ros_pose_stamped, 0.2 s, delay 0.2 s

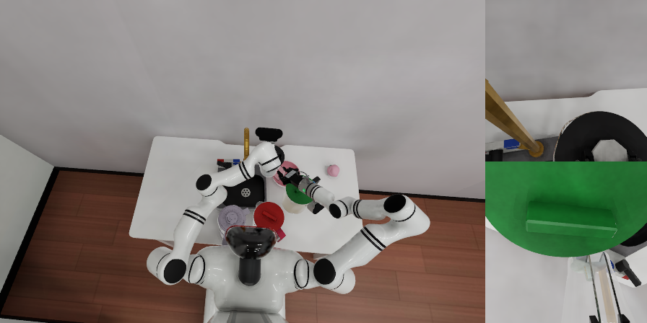R 413 -134 309, 63 52 -58, -64 77 0, 24. L 475 -81 342, 47 -10 -88, -11 -99 6, 38. Camera -23 16 1345, 42 2 -91, 5 -100 0
right_pose: {position: {x: 0.4125, y: -0.1342, z: 0.3092}, orientation: {x: -0.305, y: 0.834, z: 0.156, w: 0.433}}
right_gripper: {position: 0.0244}
left_pose: {position: {x: 0.4746, y: -0.0808, z: 0.3424}, orientation: {x: 0.968, y: -0.046, z: 0.245, w: 0.041}}
left_gripper: {position: 0.0384}

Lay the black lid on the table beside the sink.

right_pose: {position: {x: 0.4126, y: -0.1341, z: 0.3094}, orientation: {x: -0.305, y: 0.834, z: 0.156, w: 0.432}}
right_gripper: {position: 0.0000}
left_pose: {position: {x: 0.4742, y: -0.0810, z: 0.3516}, orientation: {x: 0.968, y: -0.045, z: 0.245, w: 0.041}}
left_gripper: {position: 0.0000}
